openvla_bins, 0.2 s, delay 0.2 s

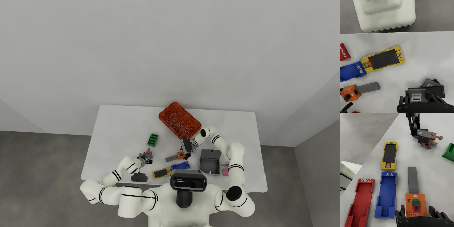R 92 281 1407, -39 55 74, -28 -84 47, 60. L -156 323 1356, 17 16 97, -99 2 17, 39. Camera 1405, -1 -48 -87

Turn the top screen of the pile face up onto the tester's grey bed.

128 119 115 129 127 128 255 144 123 113 119 156 104 119
